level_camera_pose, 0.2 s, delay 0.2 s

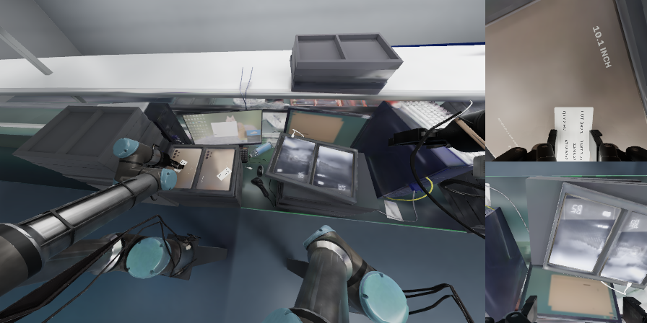R 428 354 254, 6 87 48, -99 -1 13, 88. L -416 672 414, 16 94 30, -88 0 47, 36. Camera 1033, -7 85 53, 100 9 0
R607588314506587548401499513088 L396668354516594530412500547036

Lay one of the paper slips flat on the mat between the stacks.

L396664354516594530412500547000
